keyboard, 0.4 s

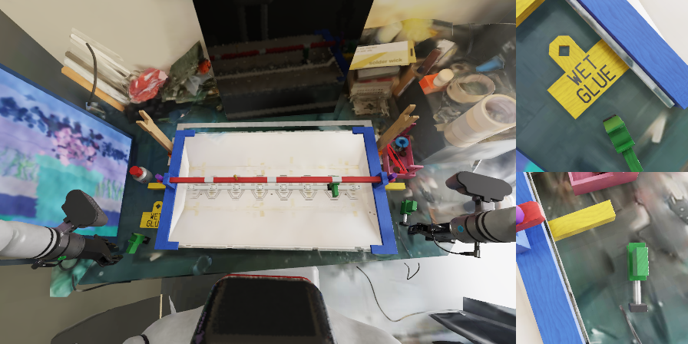R 416 645 43, 0 100 0, 94 0 -34, 40. L -446 615 -3, -3 100 -9, 69 -4 -72, 36. Camera 750, -6 94 35, 100 6 0

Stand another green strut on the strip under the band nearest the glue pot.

L> a3 f1 s8 q22 j2 x1
